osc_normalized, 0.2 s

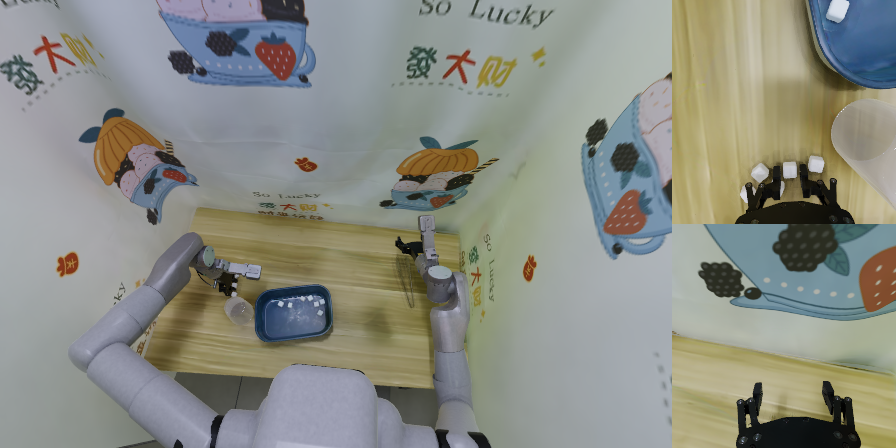R 563 -228 142, 79 14 -60, 17 -99 -1, 70. L 416 366 24, 0 -14 -99, -100 1 -1, 23. Camera 74 -11 1181, 46 3 -89, 6 -100 0

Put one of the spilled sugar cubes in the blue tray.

[0.000, 0.000, 0.000, 0.000, 0.000, 0.000, -1.00, 0.002, -0.001, -0.034, 0.000, 0.000, 0.000, 0.36]
